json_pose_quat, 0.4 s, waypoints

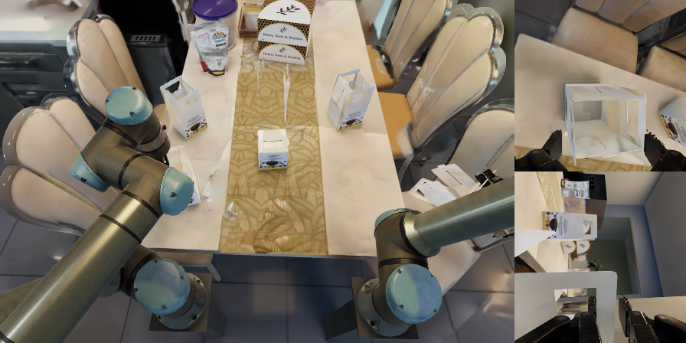R 337 -592 173, 90 42 10, -9 -4 99, 27. L 325 331 242, 26 8 -96, 93 26 27, 87. Camera -146 49 942, 53 3 -85, 3 -100 -2
{"right": {"position": [0.337, -0.592, 0.173], "rotation": [0.400, 0.362, 0.564, 0.625], "gripper": 0.027}, "left": {"position": [0.325, 0.331, 0.242], "rotation": [0.081, 0.599, 0.789, 0.110], "gripper": 0.087}}

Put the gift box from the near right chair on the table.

{"right": {"position": [0.337, -0.592, 0.202], "rotation": [0.399, 0.361, 0.564, 0.626], "gripper": 0.026}, "left": {"rotation": [0.081, 0.598, 0.789, 0.111]}}
